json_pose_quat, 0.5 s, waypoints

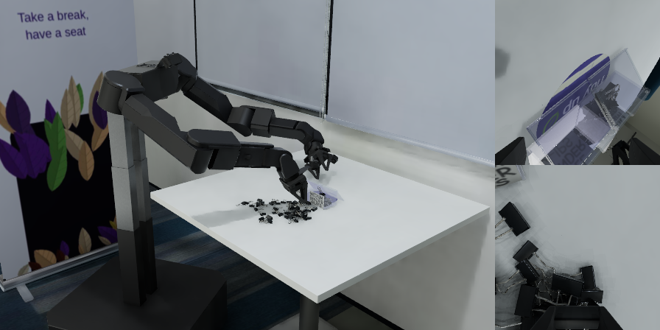R 600 -46 72, 41 18 -90, 60 -79 11, 23. L 598 263 58, 40 -72 -56, 62 -24 75, 60. Camera 987 -1670 802, -32 88 -34, 94 34 0
{"right": {"position": [0.600, -0.046, 0.072], "rotation": [0.017, -0.919, -0.321, -0.228], "gripper": 0.023}, "left": {"position": [0.598, 0.263, 0.058], "rotation": [0.468, 0.787, 0.401, 0.017], "gripper": 0.060}}

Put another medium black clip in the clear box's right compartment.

{"right": {"position": [0.603, 0.023, 0.095], "rotation": [-0.005, -0.862, -0.402, -0.309], "gripper": 0.019}, "left": {"position": [0.598, 0.264, 0.058], "rotation": [0.469, 0.787, 0.402, 0.017], "gripper": 0.061}}
